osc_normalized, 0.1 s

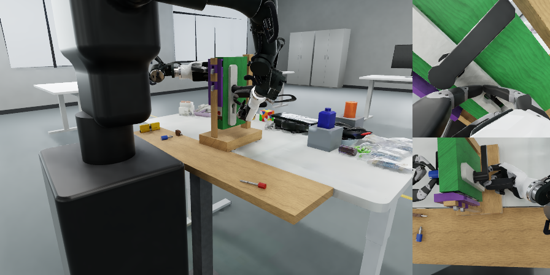R 435 -12 181, -16 99 -1, 70 11 -71, 0, tips -3 127 199, -4 148 204, -13 120 143, -34 125 145, -52 130 146. L 419 63 297, 16 -99 1, 97 16 19, 17, tips 11 117 205, 12 155 209, 20 120 144, 41 126 145, 59 131 145. Camera -231 -769 348, 55 78 -30, 81 -58 -1

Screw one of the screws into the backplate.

[0.000, 0.000, 0.000, 0.000, 0.000, 0.000, 1.00, 0.000, 0.000, 0.000, 0.000, 0.000, 0.000, 0.000, 0.000, 0.000, 0.000, 0.000, 0.000, 0.000, 0.000, 0.000, 0.000, 0.000, 0.000, 0.015, -0.049, 0.001, 1.00, 0.000, 0.000, 0.000, 0.000, 0.000, 0.000, 0.000, 0.000, 0.000, 0.000, 0.000, 0.000, 0.000, 0.000, 0.000]
